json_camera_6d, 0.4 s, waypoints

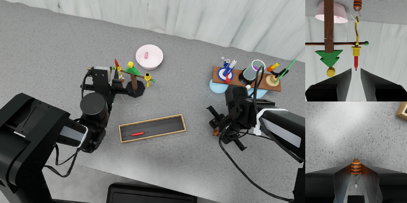R 232 114 707, -7 38 92, -55 -79 28, 16. L -130 -102 648, 14 -86 49, -99 -11 9, 18. Camera 743, 2 -36 -93
{"right": {"position": [0.232, 0.114, 0.707], "rotation": [-0.833, 0.488, -0.261, -0.549, -0.788, 0.279], "gripper": 0.016}, "left": {"position": [-0.130, -0.102, 0.648], "rotation": [0.024, 0.497, 0.868, -0.989, -0.113, 0.092], "gripper": 0.018}}

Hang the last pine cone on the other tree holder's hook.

{"right": {"position": [0.175, 0.035, 0.686], "rotation": [-0.322, 0.860, -0.395, -0.877, -0.428, -0.217], "gripper": 0.000}, "left": {"position": [-0.130, -0.102, 0.648], "rotation": [0.023, 0.498, 0.867, -0.989, -0.113, 0.092], "gripper": 0.017}}
